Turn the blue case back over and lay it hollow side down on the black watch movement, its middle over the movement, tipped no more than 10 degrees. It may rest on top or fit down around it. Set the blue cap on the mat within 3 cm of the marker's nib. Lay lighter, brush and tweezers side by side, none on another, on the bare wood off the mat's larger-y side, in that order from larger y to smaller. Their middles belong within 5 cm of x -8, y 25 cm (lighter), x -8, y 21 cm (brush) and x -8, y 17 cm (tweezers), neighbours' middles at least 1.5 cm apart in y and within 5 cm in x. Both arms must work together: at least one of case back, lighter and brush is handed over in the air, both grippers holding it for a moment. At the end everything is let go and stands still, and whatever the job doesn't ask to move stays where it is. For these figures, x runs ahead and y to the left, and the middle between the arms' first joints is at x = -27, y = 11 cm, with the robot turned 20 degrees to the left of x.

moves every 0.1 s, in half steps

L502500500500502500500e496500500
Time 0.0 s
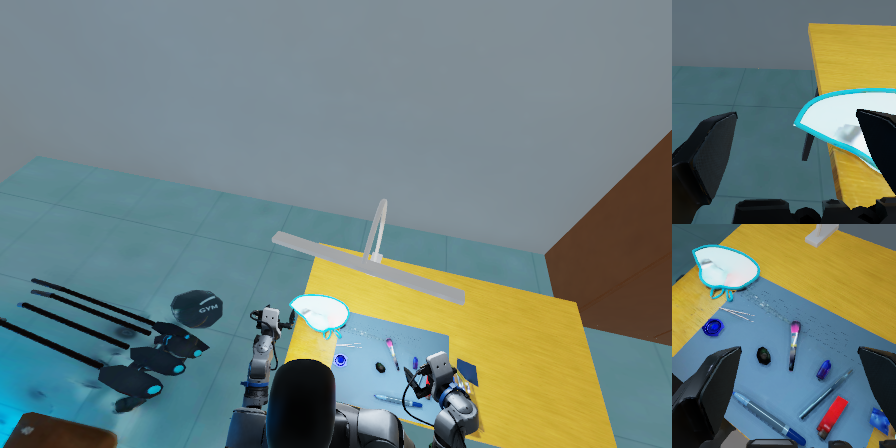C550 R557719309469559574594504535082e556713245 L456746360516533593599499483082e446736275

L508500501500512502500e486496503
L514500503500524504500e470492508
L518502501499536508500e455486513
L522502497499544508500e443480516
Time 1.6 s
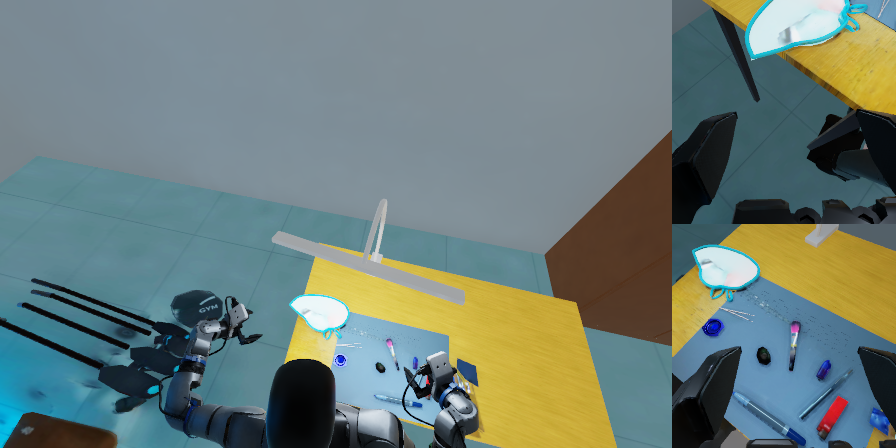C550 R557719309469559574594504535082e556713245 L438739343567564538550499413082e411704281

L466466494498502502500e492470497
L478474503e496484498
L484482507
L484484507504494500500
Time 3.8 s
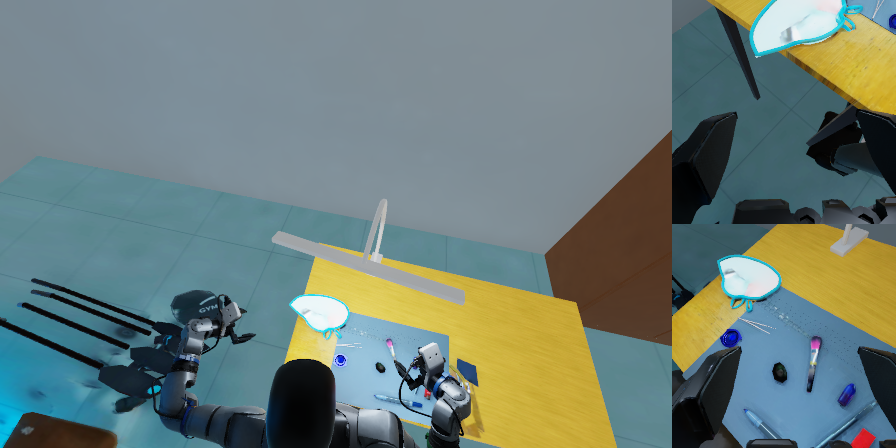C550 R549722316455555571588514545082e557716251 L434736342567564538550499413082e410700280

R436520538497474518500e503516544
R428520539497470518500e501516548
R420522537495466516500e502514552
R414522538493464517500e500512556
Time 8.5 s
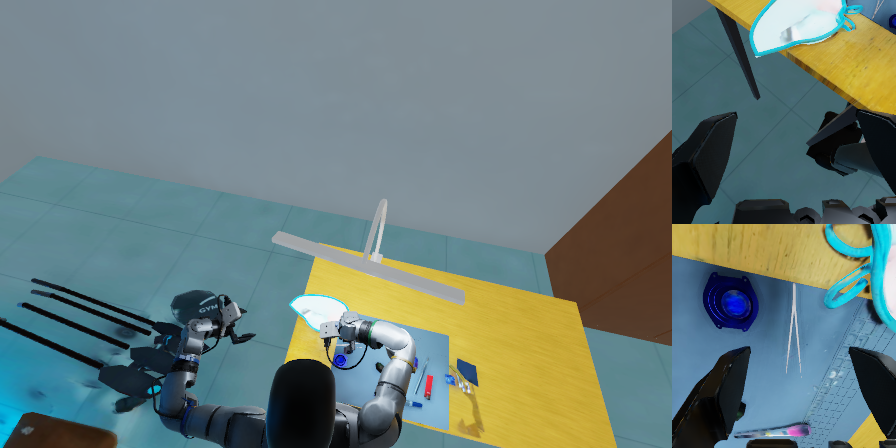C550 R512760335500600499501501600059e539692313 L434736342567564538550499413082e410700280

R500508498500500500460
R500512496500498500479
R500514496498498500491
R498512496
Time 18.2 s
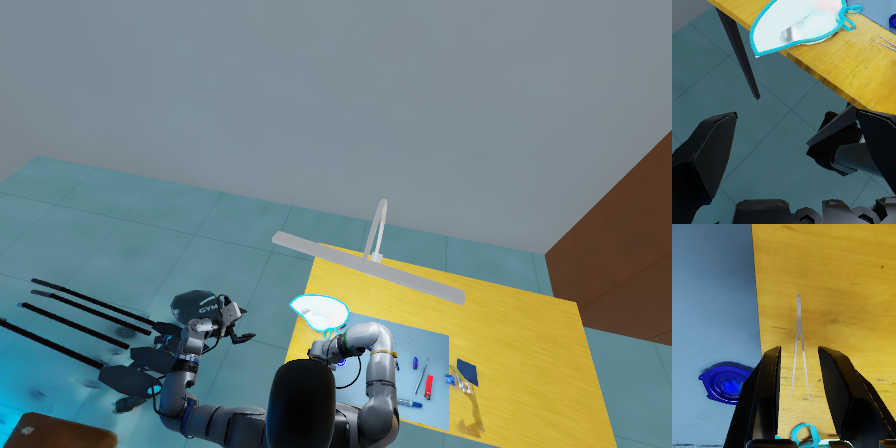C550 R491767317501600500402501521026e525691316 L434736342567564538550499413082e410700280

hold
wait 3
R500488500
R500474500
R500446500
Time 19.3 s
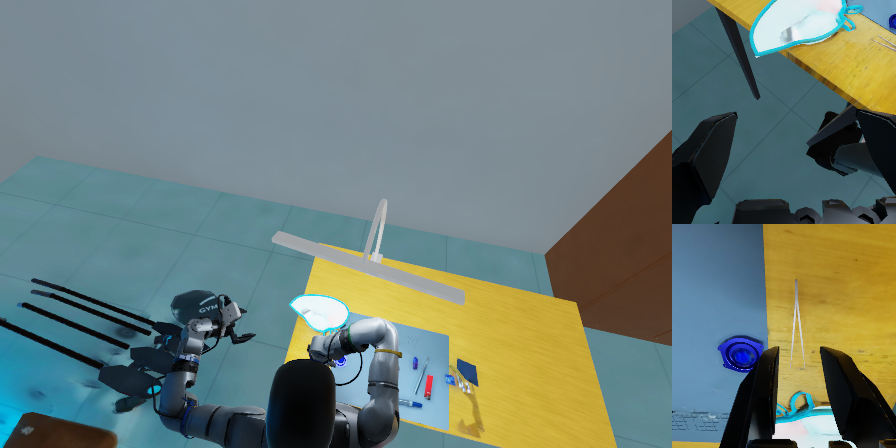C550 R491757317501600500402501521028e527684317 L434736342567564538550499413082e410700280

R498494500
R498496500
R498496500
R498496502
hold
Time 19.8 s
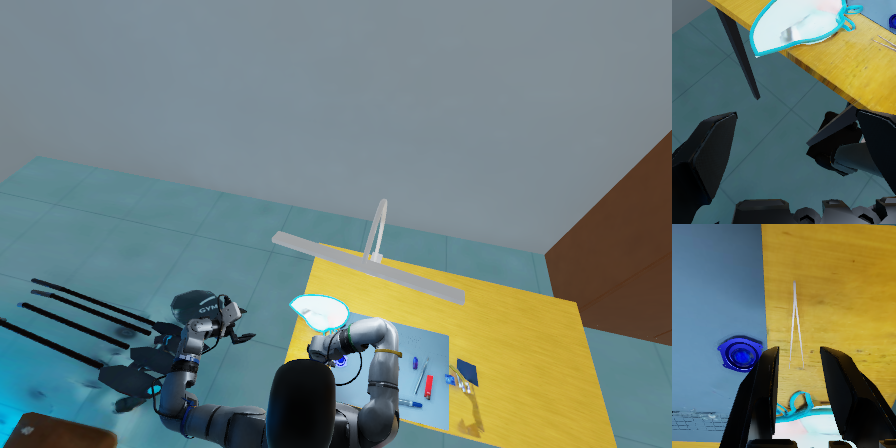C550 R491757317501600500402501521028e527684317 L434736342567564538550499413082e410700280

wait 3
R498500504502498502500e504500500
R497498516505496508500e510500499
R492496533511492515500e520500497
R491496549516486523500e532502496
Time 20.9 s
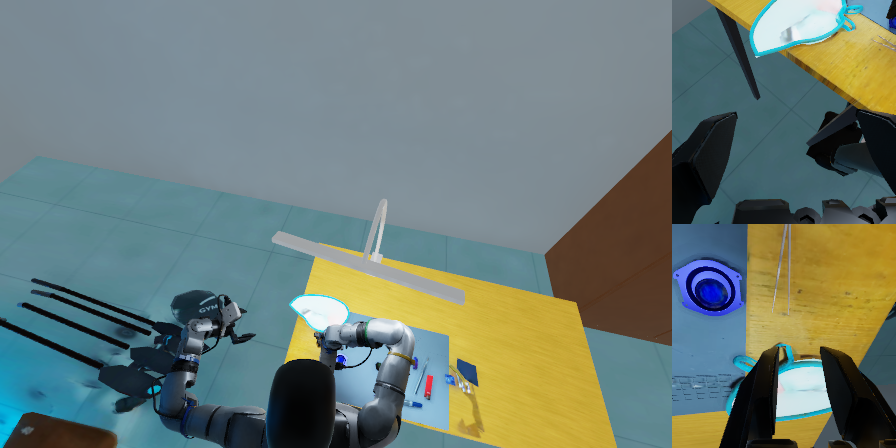C550 R493755333478596515403478504028e538683314 L434736342567564538550499413082e410700280

R566500552523464508500e557502476
R589508536516462499500e554500472
R612516518509464489500e552500470
R635520503501470480500e552498466
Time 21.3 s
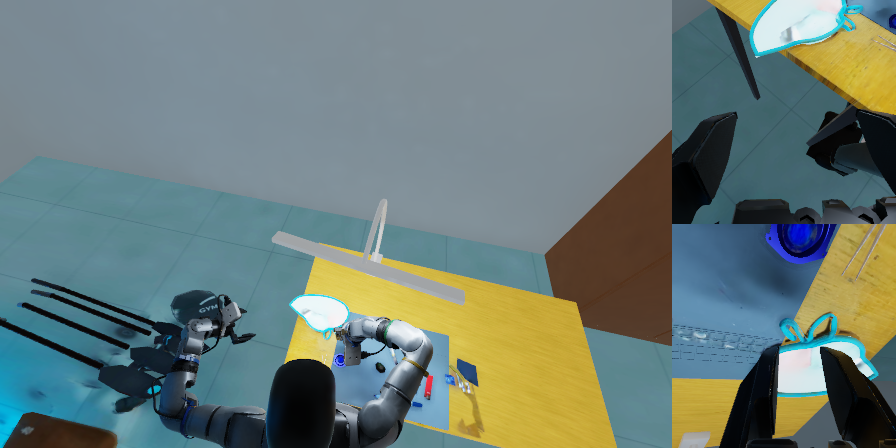C550 R509755339475595520404478483028e548683309 L434736342567564538550499413082e410700280

R649522484492476474500e548496465
R656520469484482471500e544496463
R657518455480488469500e538494465
R647512448478494469500e532496468
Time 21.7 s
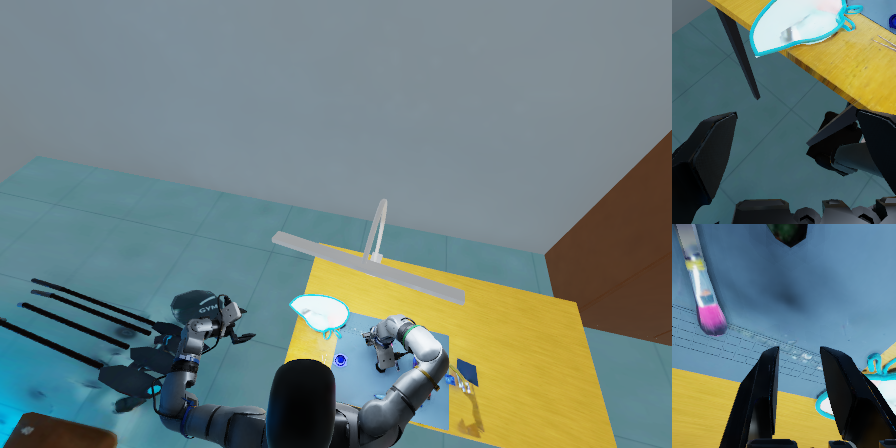C550 R534758335488599511404491474028e556682303 L434736342567564538550499413082e410700280

R629506447478498473500e524494472
R603504451478500477500e519498479
R568504465485502485500e509500487
R539504477491502491500e506502494
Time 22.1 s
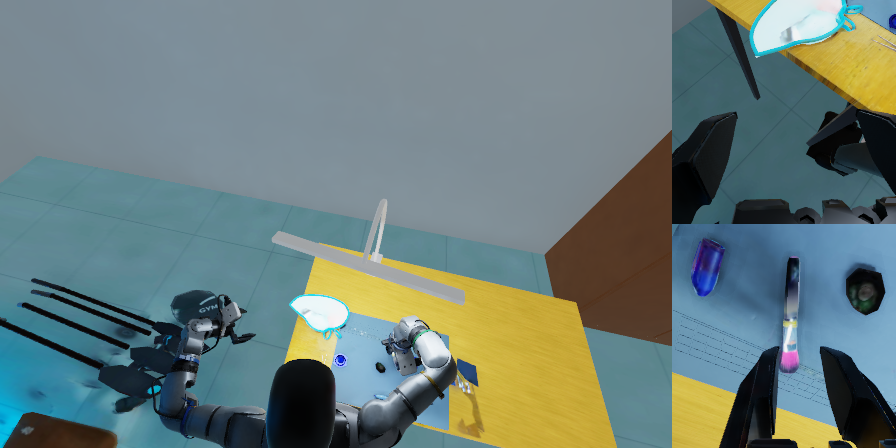C550 R549758328499600501403499474028e559681299 L434736342567564538550499413082e410700280

R517504489496502496500
R511504491
R509506491
R510506493
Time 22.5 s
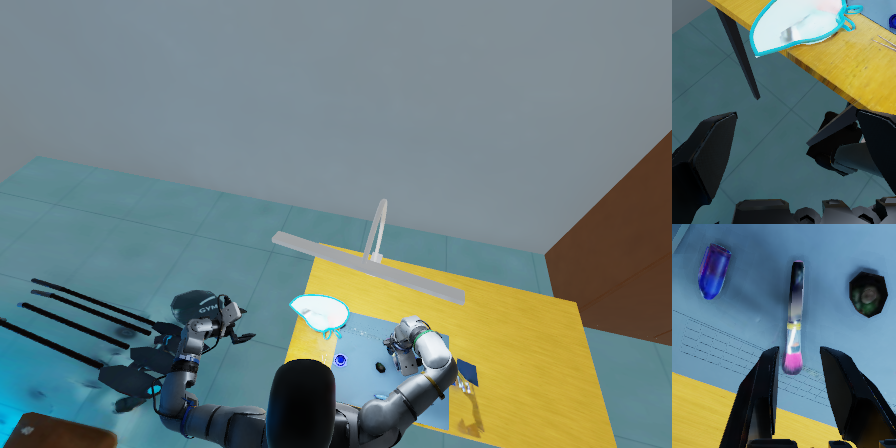C550 R550758328499600501403499474028e559681299 L434736342567564538550499413082e410700280

R510506493
R508504493
R504504494
R504502498
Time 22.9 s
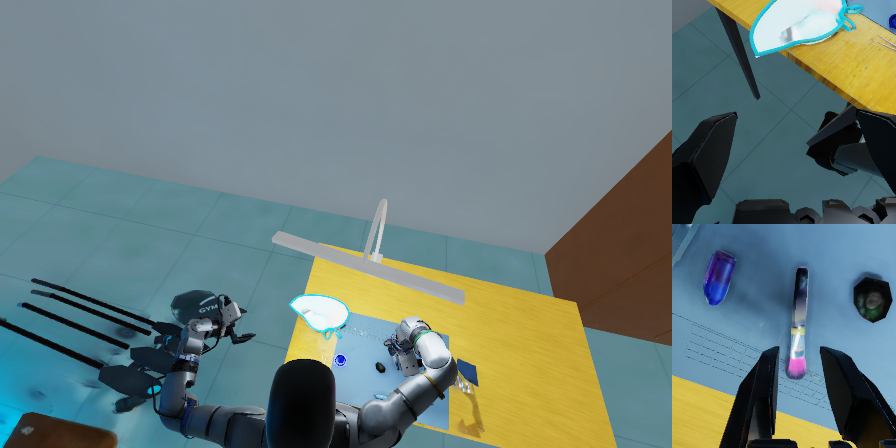C550 R551758327500600500403500475028e559681299 L434736342567564538550499413082e410700280

hold
hold
hold
hold
R498516500e498510504
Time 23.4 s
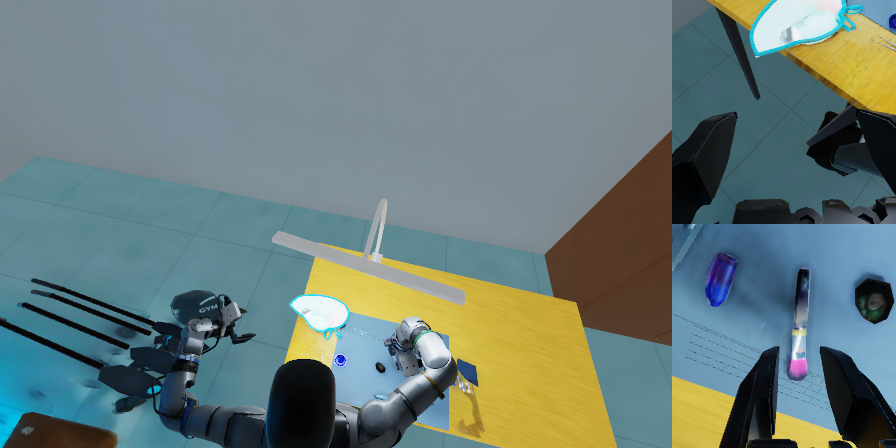C550 R551759327500600499403500475028e559682299 L434736342567564538550499413082e410700280

R498548498e493530511
R498558498e493536511
R500536504e494522506
R503510508
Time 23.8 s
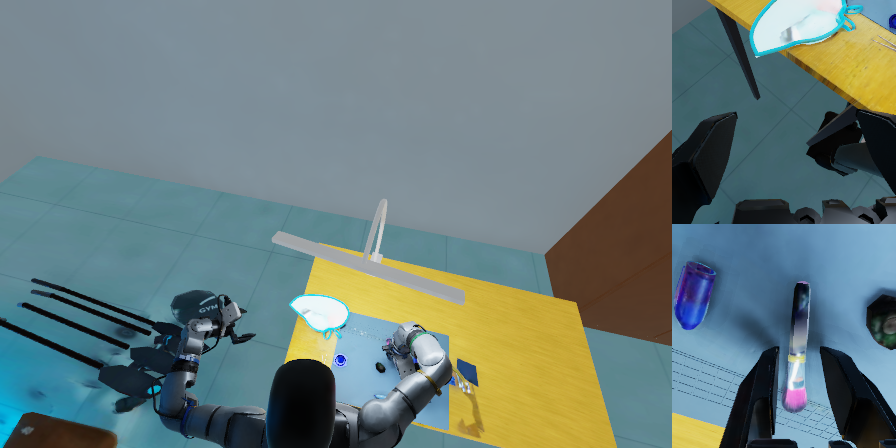C550 R550767326500600499403499475028e558686301 L434736342567564538550499413082e410700280

R502500506
hold
hold
R500498502502500500472
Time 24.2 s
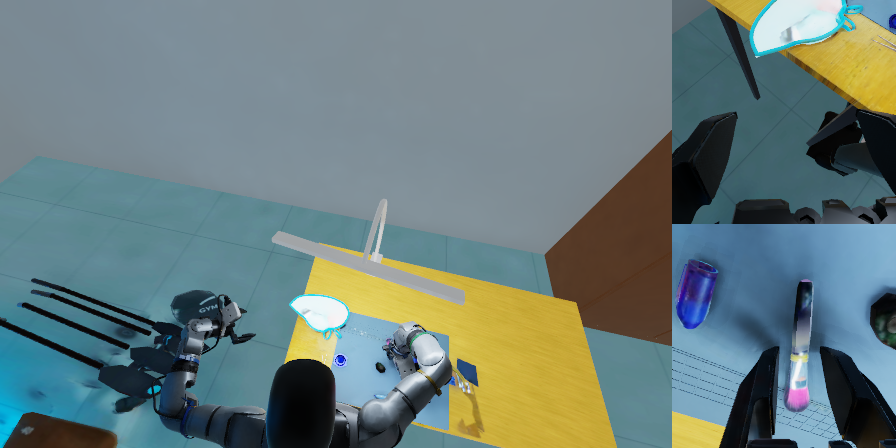C550 R551767326500600499403500475022e558686301 L434736342567564538550499413082e410700280

R500498502502500500472
R500498502500500500485
R500498500500500500487
R500500500500500500487
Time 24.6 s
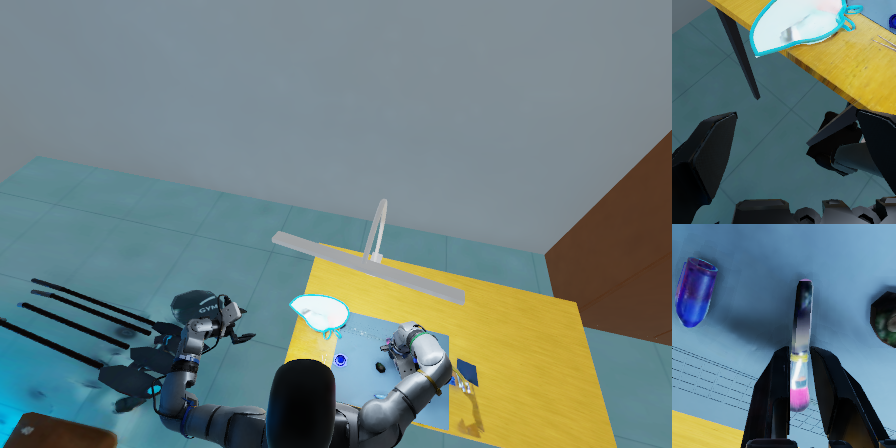C550 R550767326500600499403500475014e558686301 L434736342567564538550499413082e410700280

R500500500500500500487
R500486500
R500474500
R498448498
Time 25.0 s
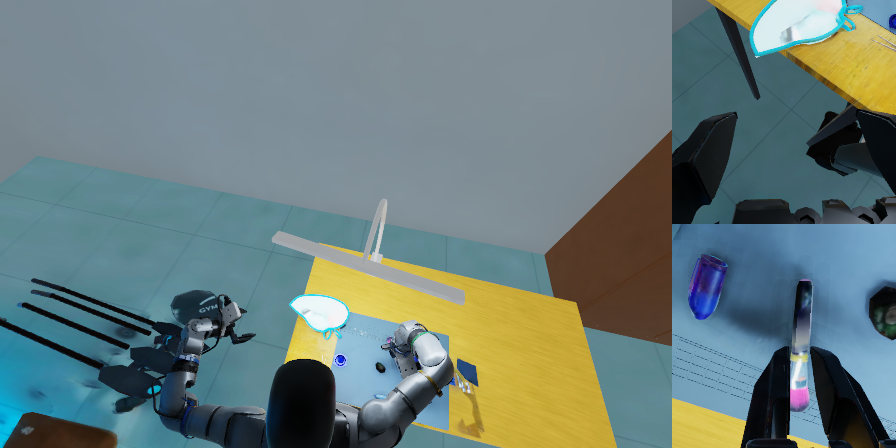C550 R551763327500600500403500475014e558684300 L434736342567564538550499413082e410700280

R496430498
R496450496
R493480492
R494500494
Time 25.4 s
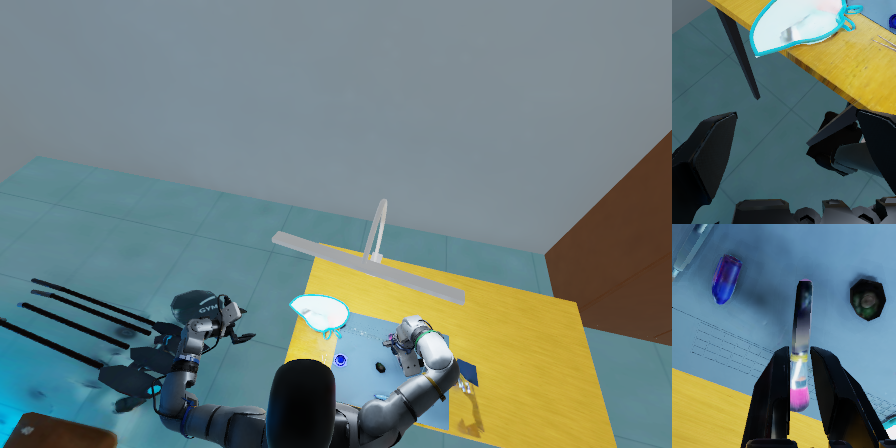C550 R551756327500600500403500475014e559680298 L434736342567564538550499413082e410700280

R496500498
hold
hold
hold
hold
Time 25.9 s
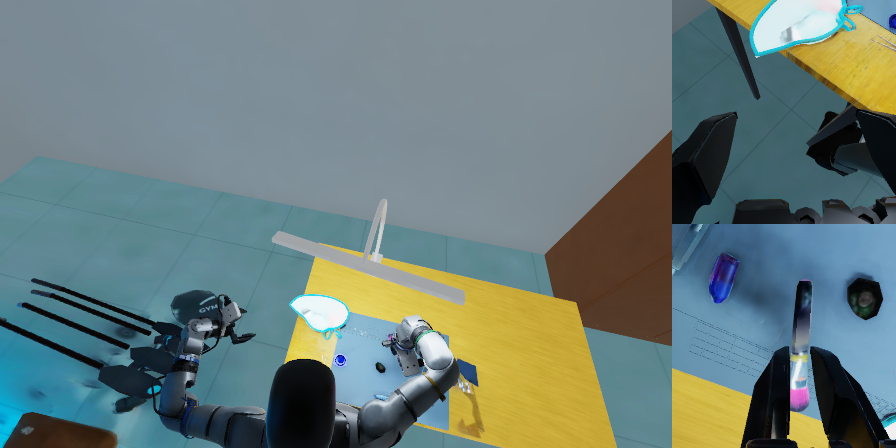C550 R550756327500600500403500475014e559680298 L434736342567564538550499413082e410700280

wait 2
R492500505502500502490e498500502
R471502516506498506490e495502508
R440504534513498511490e487506519
R405504551519498517490e476510530
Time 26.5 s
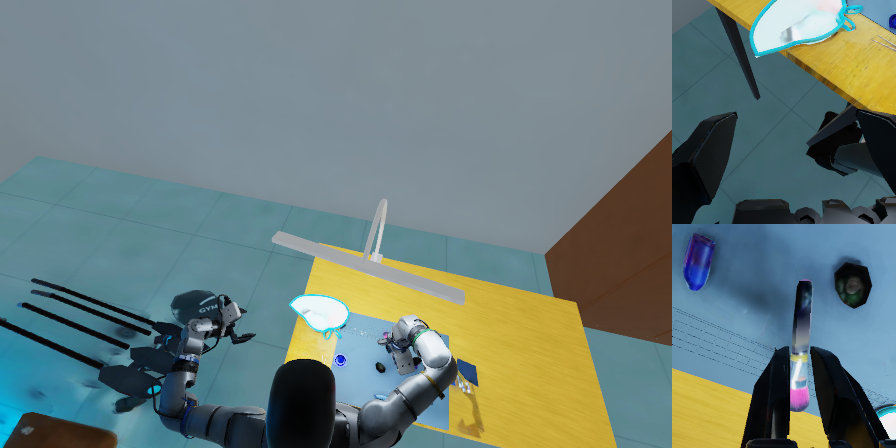C550 R544757330496600503403497474014e558680300 L434736342567564538550499413082e410700280

R378500562524500522490e468510536
R356496562524504524490e459512541
R345492555520510527490e451514543
R339488543516518525490e445514544
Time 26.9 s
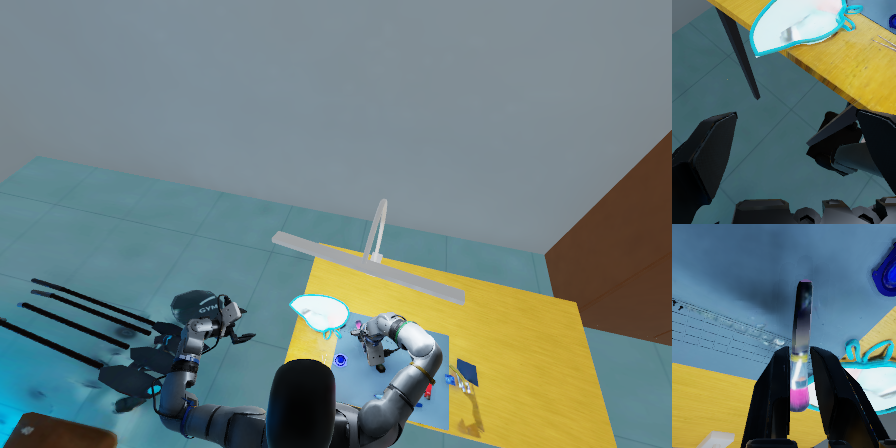C550 R520757339483597515404487475014e551683307 L434736342567564538550499413082e410700280

R342484531512524523490e439512542
R350484510503530518490e432510539
R371488493495536510490e430508533
R390494469486536503490e428508527
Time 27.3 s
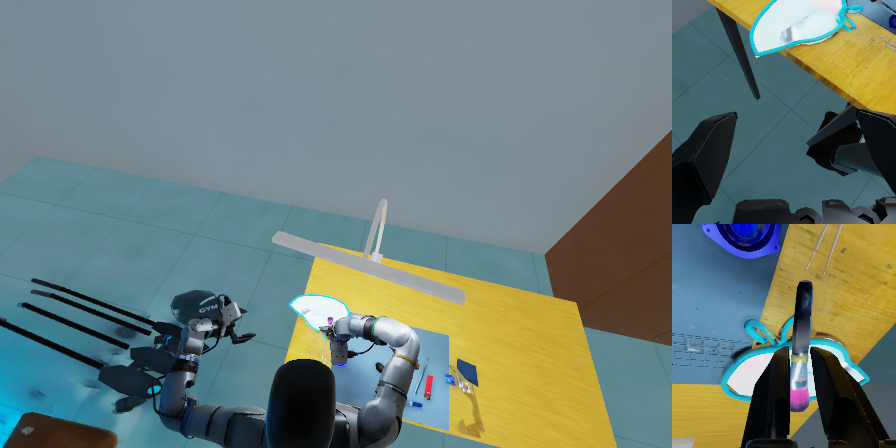C550 R495756339478596519403479491014e539685314 L434736342567564538550499413082e410700280

R417500456481538493490e429506521
R438504442479536485490e433504515
R455508433477530482490e435504510
R473508432476526478490e442502506
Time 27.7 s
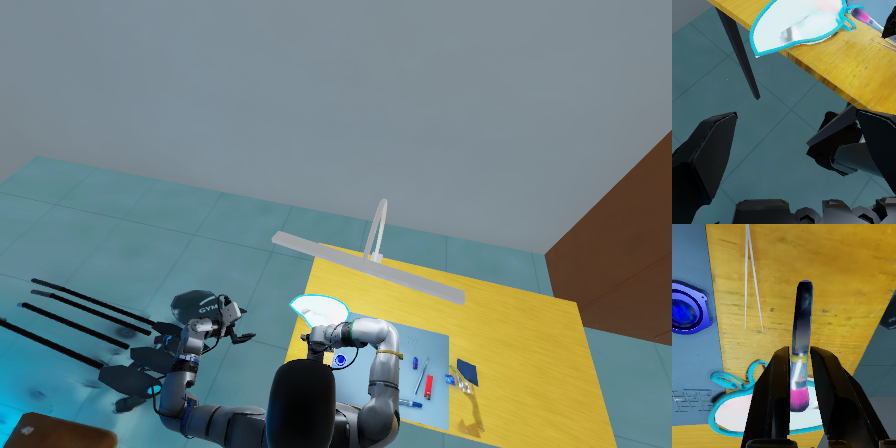C550 R484757328489599509401488511014e527687317 L434736342567564538550499413082e410700280

R488504441480522477490e454502503
R495502452485516479490e464500500
R498500468491510487490e476500500
R495496486496504494490e486498499
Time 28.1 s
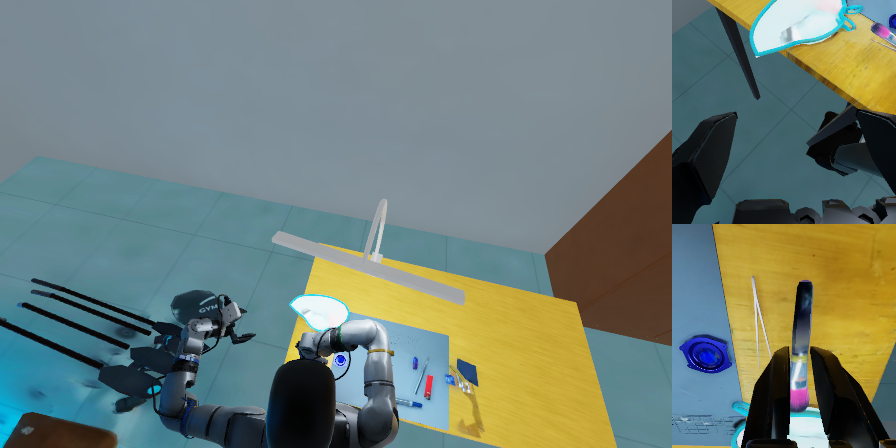C550 R483759320500600500402500521014e521687317 L434736342567564538550499413082e410700280

R496496498
R494496500
R492496501
R492494501
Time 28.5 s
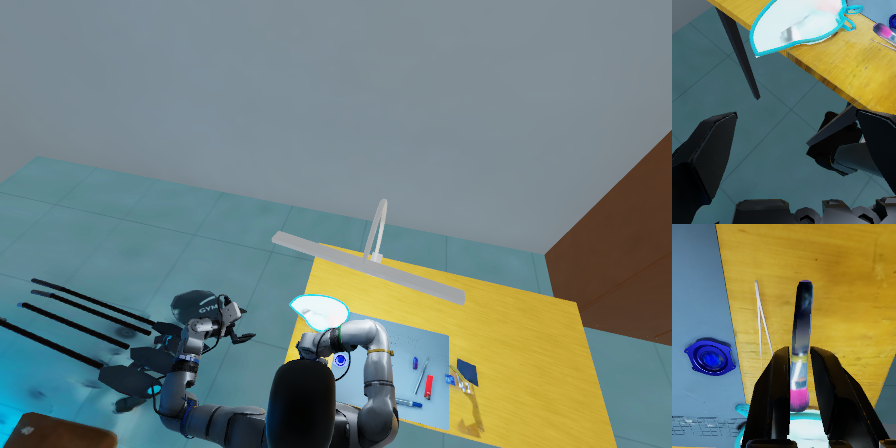C550 R483759319501600499402501521014e521687317 L434736342567564538550499413082e410700280

R494494502
R494496502
hold
hold
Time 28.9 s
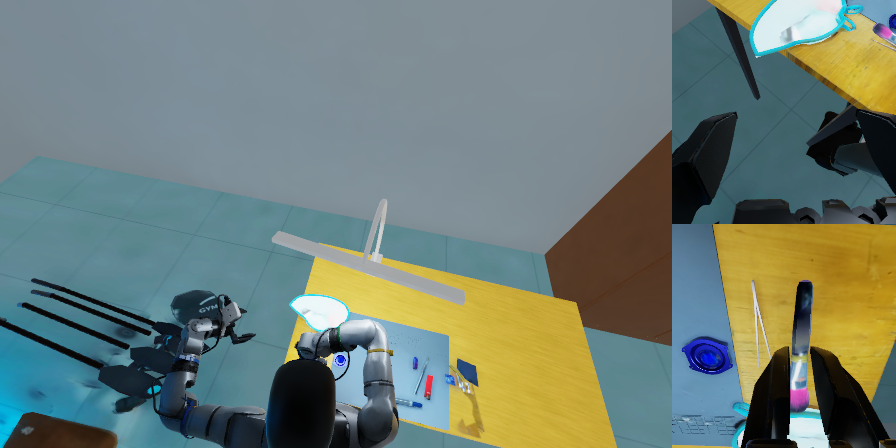C550 R483758319501600499402501521014e521688317 L434736342567564538550499413082e410700280

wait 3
R500518500e496512498
R500554500e490536495
R504568500e487546493
R506548502e492532495
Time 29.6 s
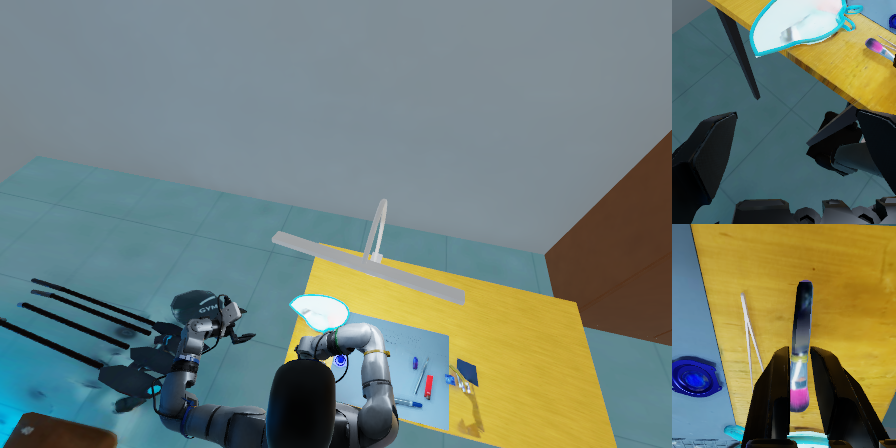C550 R482765319500600499402501521014e519692316 L434736342567564538550499413082e410700280

R506520506
R506508502
R504506498
R504506496
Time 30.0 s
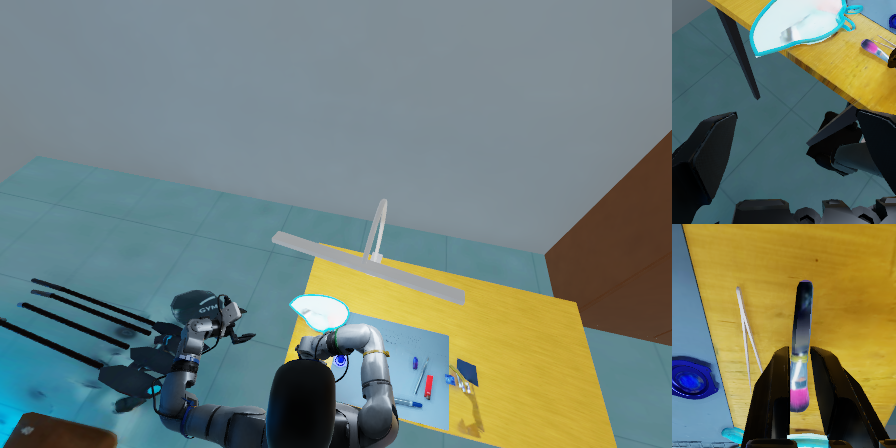C550 R482766320501600500402501521014e519693316 L434736342567564538550499413082e410700280

R504506496
R504504498
hold
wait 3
R500500500500500500515
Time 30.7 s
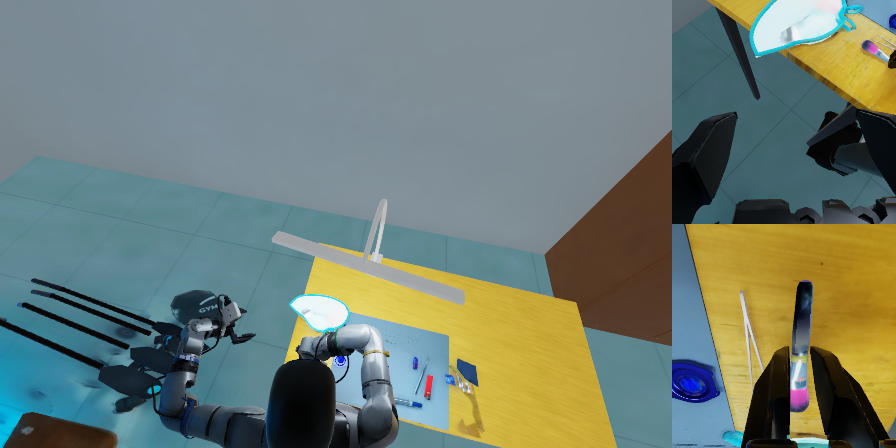C550 R483767319501600499402501521015e519693316 L434736342567564538550499413082e410700280

R500500500500500500515
R500500500500500500512
hold
hold
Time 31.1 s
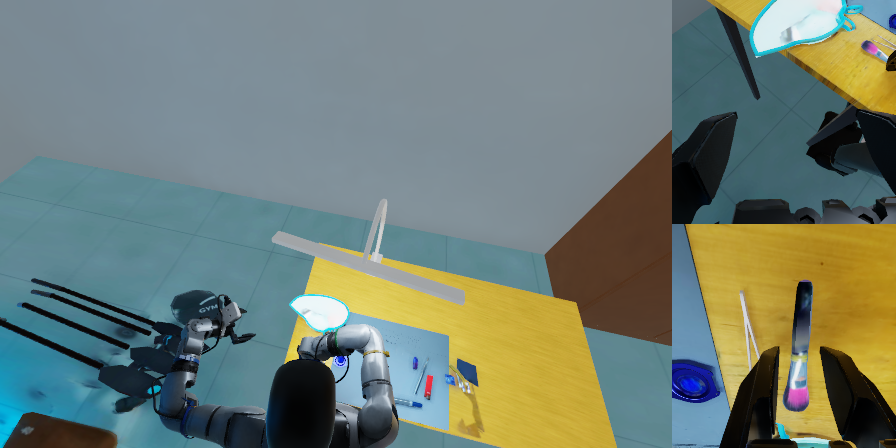C550 R483767319501600499402501521028e519693316 L434736342567564538550499413082e410700280

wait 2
R500480500
R500460500
R498416498
R496388494
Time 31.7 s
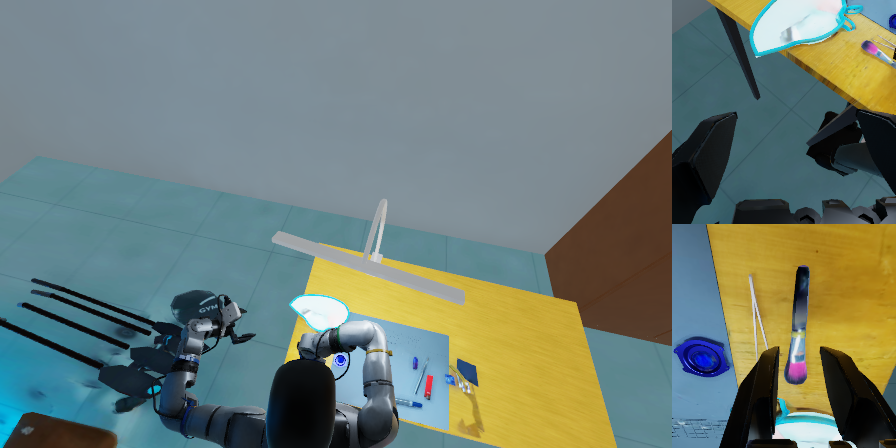C550 R483758321501600501402501521028e521688317 L434736342567564538550499413082e410700280

R493416490
R493462486
R495492490
R496494498
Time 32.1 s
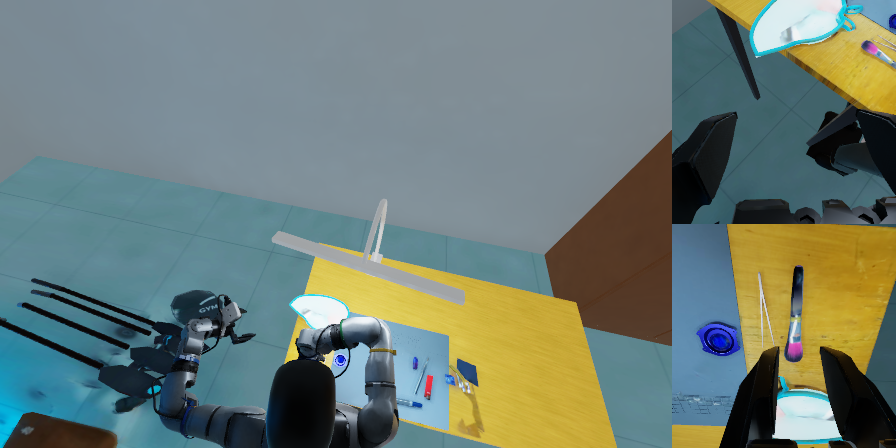C550 R483751320501600500402501521028e522682317 L434736342567564538550499413082e410700280

R496496498
R496496500
R498496500
hold
hold
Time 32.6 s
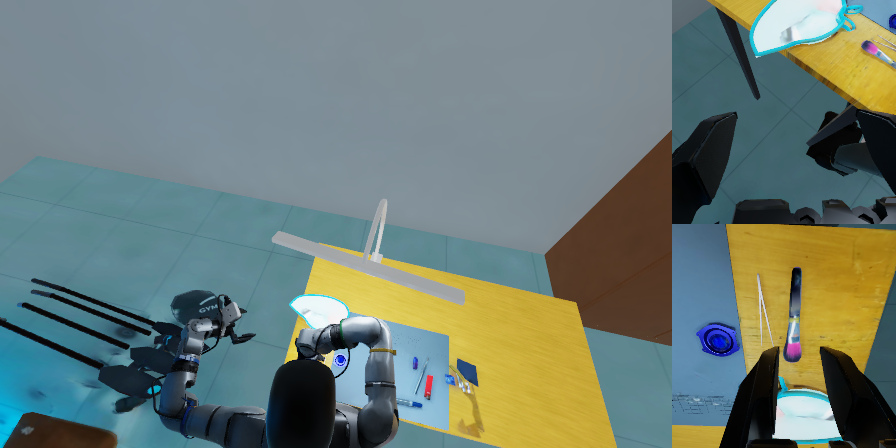C550 R483751320500600499402501521028e523682317 L434736342567564538550499413082e410700280

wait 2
R502500506502500502500e504500500
R507502520504502506500e514500499
R519504539511504509500e528500498
R534510558515504513500e544502497
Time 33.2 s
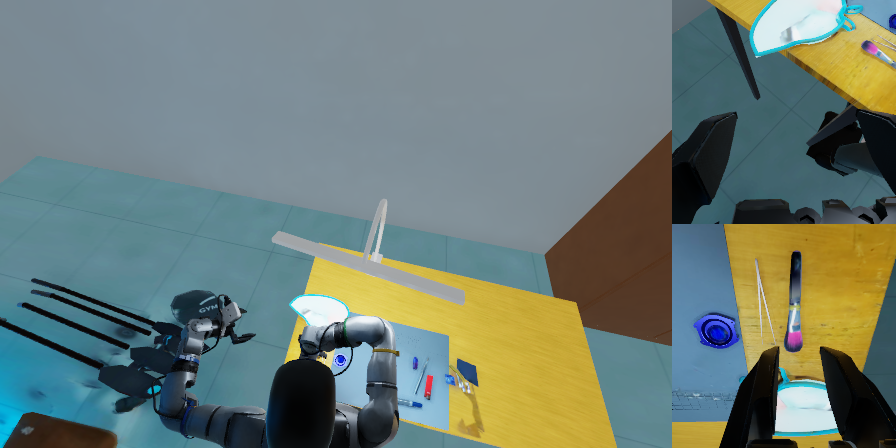C550 R485750324497600503403496523028e526682317 L434736342567564538550499413082e410700280

R553514569519502513500e558504492
R571518573521500513500e569506487
R593518576525502510500e579504479
R612522563523498508500e582502470
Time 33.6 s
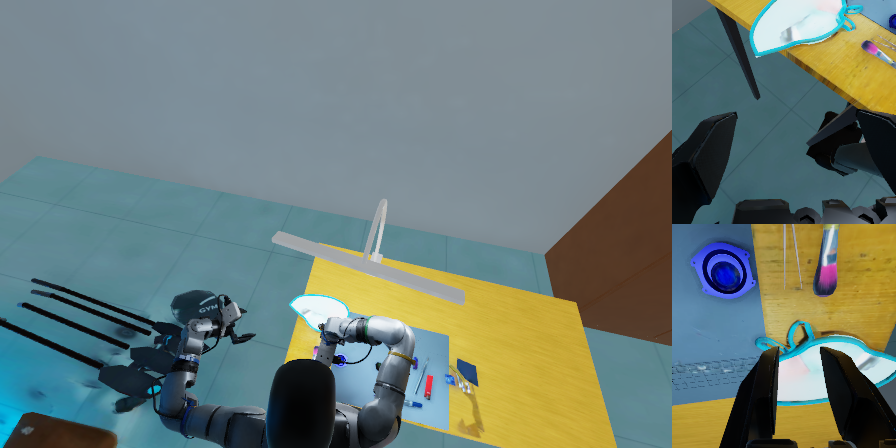C550 R498752337489598517405485526028e539682313 L434736342567564538550499413082e410700280

R637524547520498503500e585498460
R656528521514496497500e585498450
R668530493508496493500e582496440
R674532462499496490500e575492431
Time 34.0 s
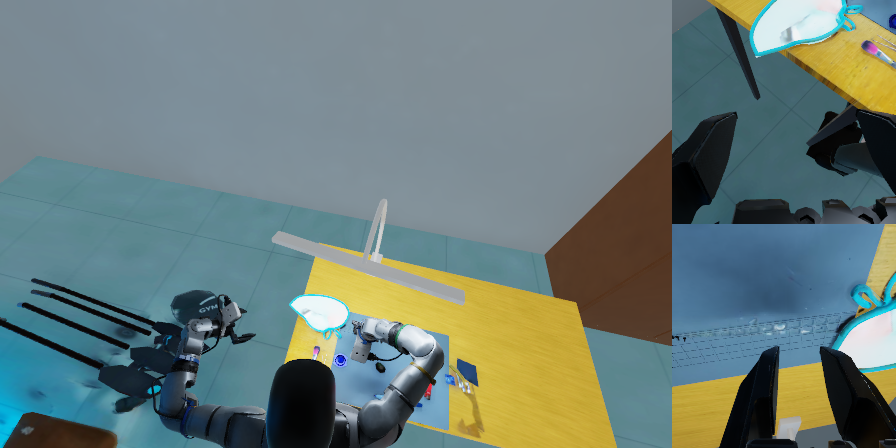C550 R522755342488596525405482526028e553681306 L434736342567564538550499413082e410700280

R676532430491496489500e565488425
R670528402483498487500e555484422
R660522379477500488500e545482423
R643516364473504488500e535482425
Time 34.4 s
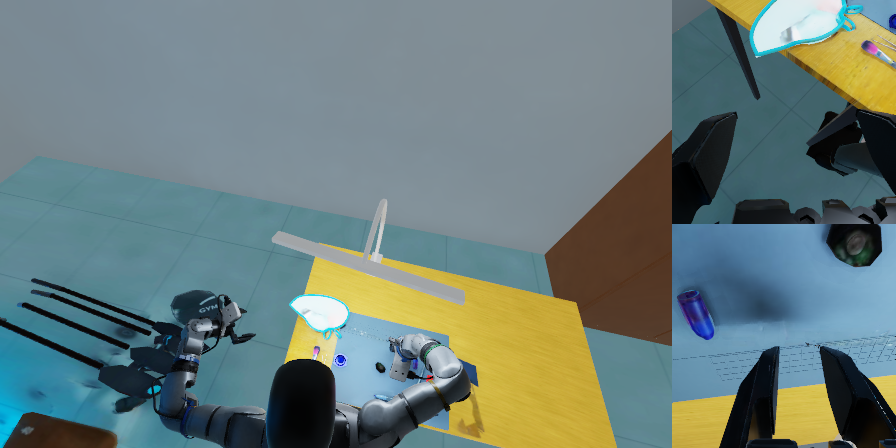C550 R555758326495598520405489528028e564678290 L434736342567564538550499413082e410700280

R621512358469504490500e523482432
R603506359469508492500e516484439
R582502372472508494500e511486449
R557500396476508496500e506488464
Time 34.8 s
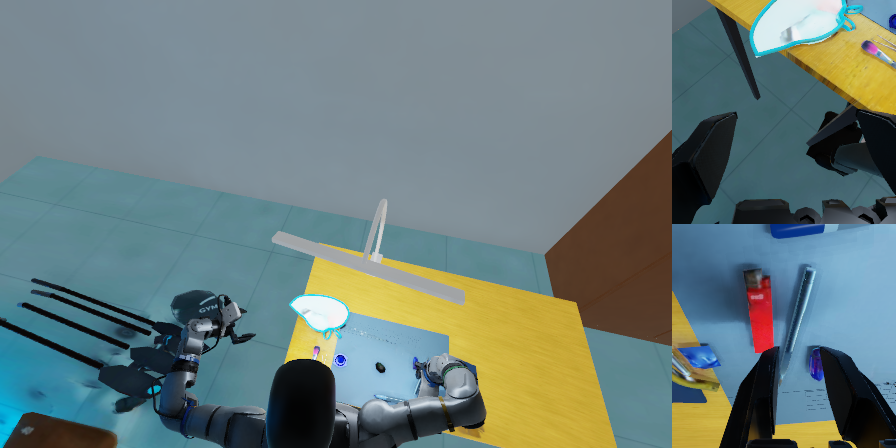C550 R571758306499600507406497533028e567674280 L434736342567564538550499413082e410700280

R537500425482506497500e503494478
R521504452486504499500e501498490
R514504469490502499500
R510506477492502499500
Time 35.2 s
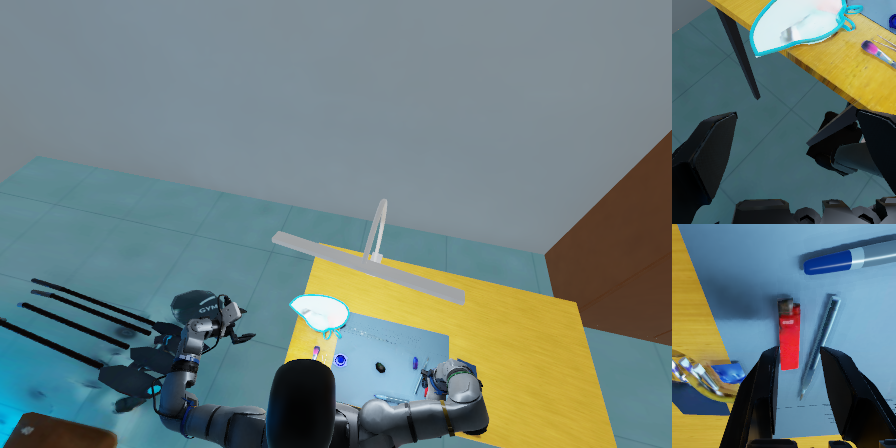C550 R573758301499600502406498534028e567674278 L434736342567564538550499413082e410700280

R509506481494502498500
R509506479494502498500
R509506479494502498500
R507504483
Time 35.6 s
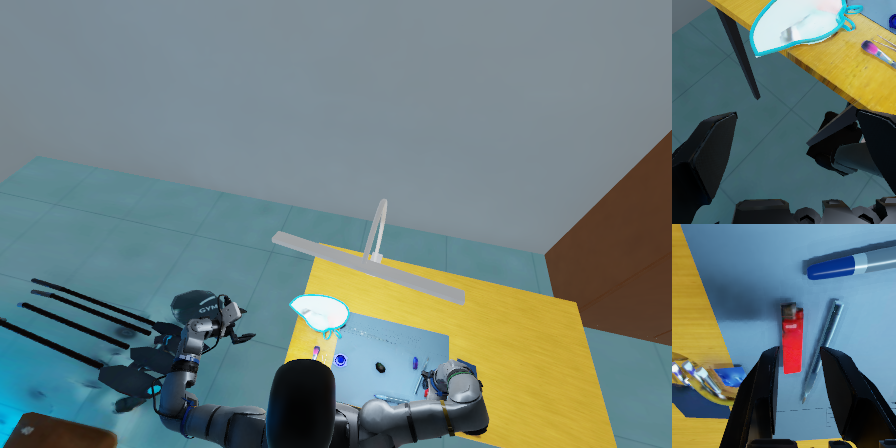C550 R574758300499600501406499535028e567674278 L434736342567564538550499413082e410700280

R505502488
R503502492
R502500496
hold
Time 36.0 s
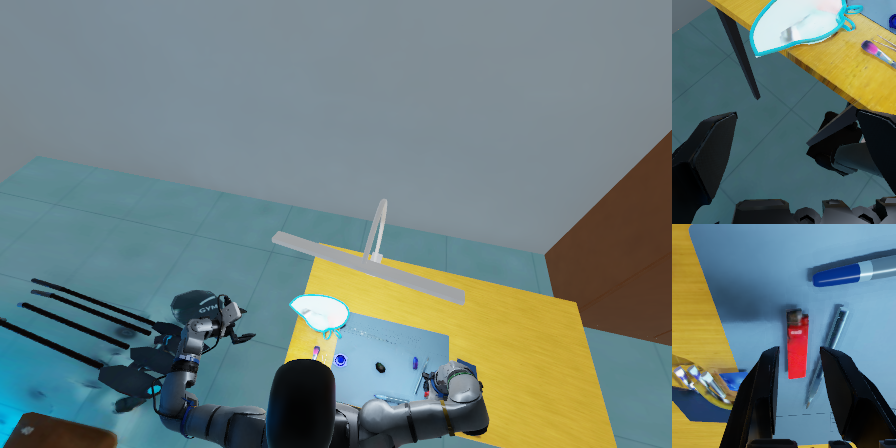C550 R574758299500600500406500535028e567674278 L434736342567564538550499413082e410700280

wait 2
R500516500500498500500e501508510
R500548500500494500500e500528530
R502560498500492498500e500536534
R502538504502494498500e499524522
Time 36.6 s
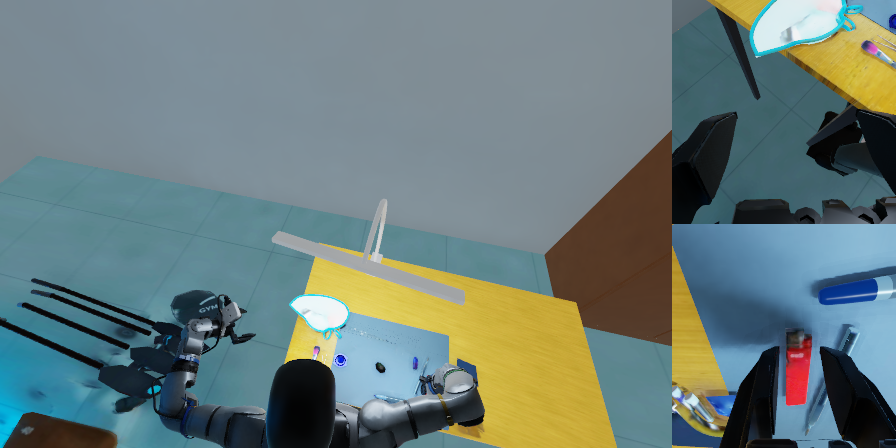C550 R574765298500600498405500532028e567678282 L434736342567564538550499413082e410700280

R504512506
R502500506
hold
hold
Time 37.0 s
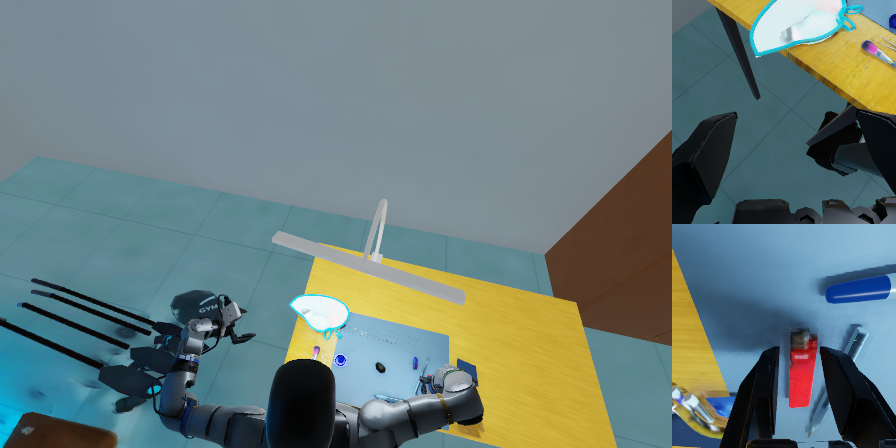C550 R575766298500600499405501532028e567679282 L434736342567564538550499413082e410700280

hold
R498500502500500500472
R498500500500500500472
R500500500500500500484
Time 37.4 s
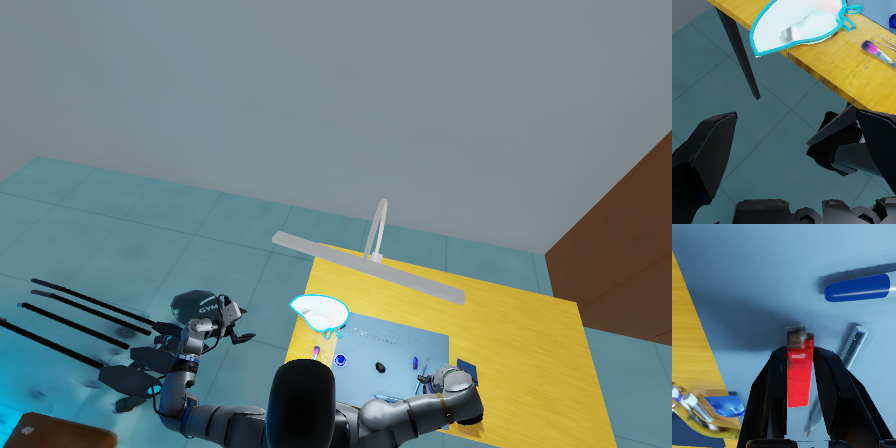C550 R574766299500600499405500532017e567678282 L434736342567564538550499413082e410700280

R498502500500500502484
R498500500500500502484
R500478500
R500456500
R500438496
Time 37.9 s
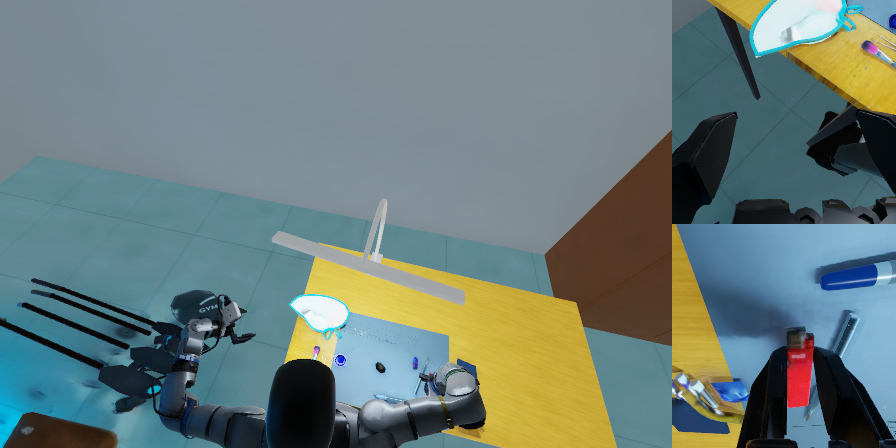C550 R575761299500600501405499532017e567676279 L434736342567564538550499413082e410700280

R496432494
R494430496
R494428494
R496454494
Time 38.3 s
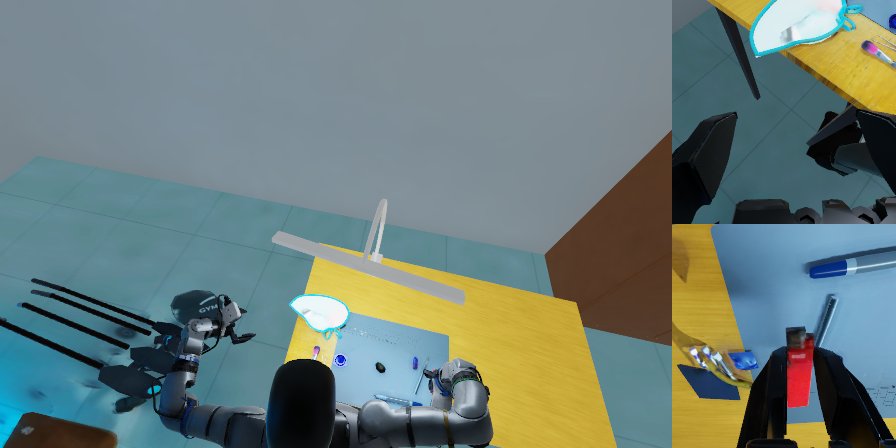C550 R575749299499600501406499533017e567670272 L434736342567564538550499413082e410700280

R496480496
R496498500
R498498504
R498498504
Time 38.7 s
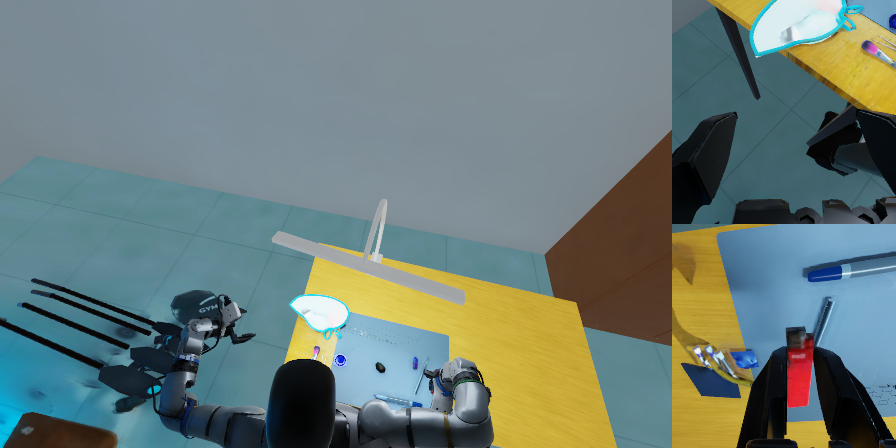C550 R574748298499600499405499532017e566670271 L434736342567564538550499413082e410700280

R500498504
hold
hold
hold
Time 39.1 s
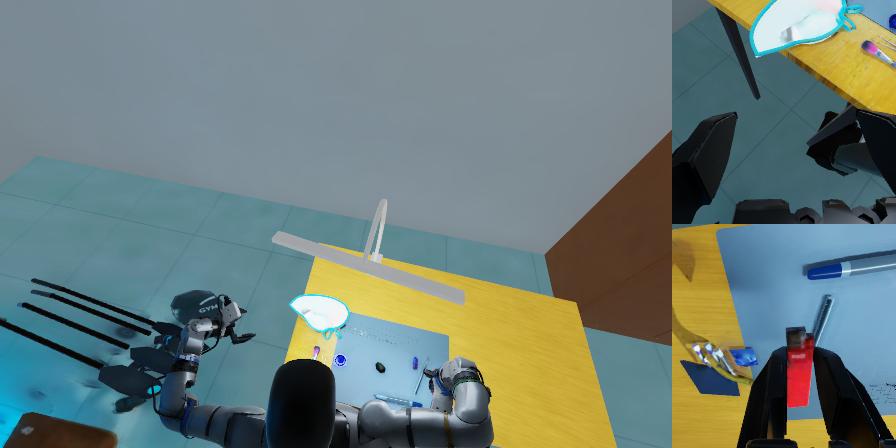C550 R574748299499600500405499532017e566670271 L434736342567564538550499413082e410700280

R498502504e500500502
R493504519504498498490e501502508
R487506539508494497490e501504520
R474508562512492499490e500508532
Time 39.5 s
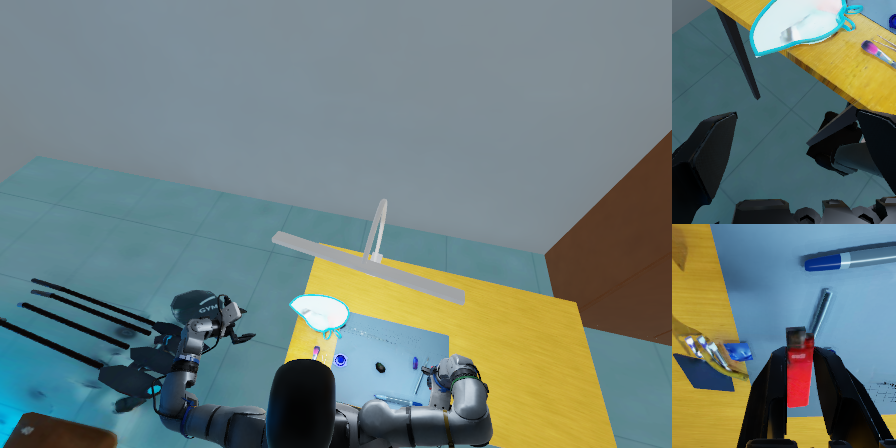C550 R573749302501600501404500529017e566671274 L434736342567564538550499413082e410700280

R462510583516488501490e499512544
R451510600520490501490e496514554
R439510610522490501490e492518561
R422508620524490502490e485520567
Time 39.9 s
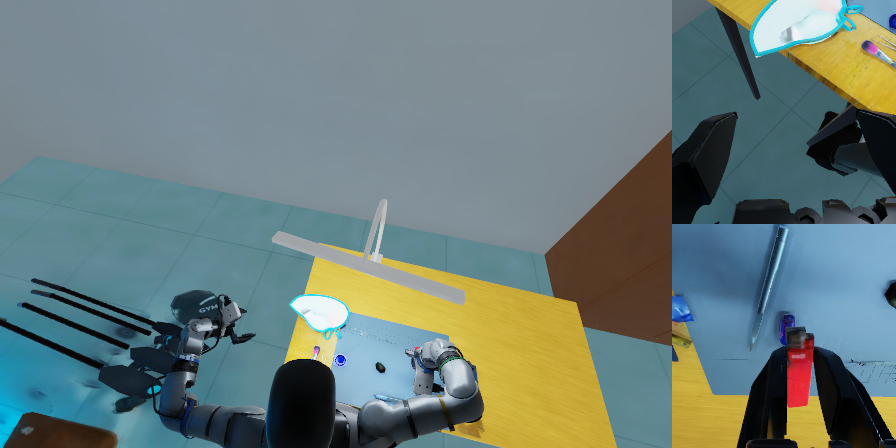C550 R563752318500599510402498519017e565674284 L434736342567564538550499413082e410700280

R404506623524492504490e479522572
R390504616524494506490e469522576
R377500611523498508490e461522575
R364498599521500511490e451522575
